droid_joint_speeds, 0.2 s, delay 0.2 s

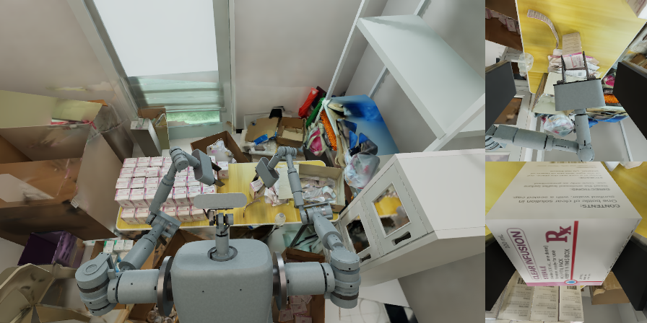R joints -2 85 80 -58 35 106 78, 574 -177 96, -18 37 -91, -92 -40 2, 66. L joints -14 104 -61 -88 -45 113 -161, 507 29 342, 10 -52 -85, 98 18 1, 82. Camera -117 -45 1415, 55 -3 -83, -5 -100 1

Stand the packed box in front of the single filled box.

[0.03, -0.01, 0.01, -0.12, 0.02, 0.12, 0.07, 0.28, 0.00, 0.00, 0.00, 0.00, 0.00, 0.00, 0.00, 0.06]
